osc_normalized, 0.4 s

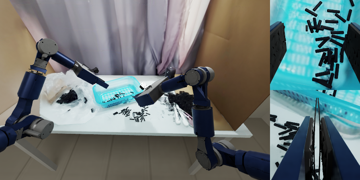R 549 -9 111, 46 54 -70, 76 -65 0, 5. L 652 181 119, 27 -58 -77, -81 -57 14, 49. Base. Head 0 40. Camera 115 1 522, 77 0 -64, 0 -100 0

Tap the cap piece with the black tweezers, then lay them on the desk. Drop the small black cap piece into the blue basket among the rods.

[-0.097, -0.114, -0.024, 0.000, 0.000, 0.000, 1.00, -0.020, 0.026, 0.019, 0.018, 0.004, 0.022, -0.16, 0.000, 0.000, 0.000, 0.000, 0.000]
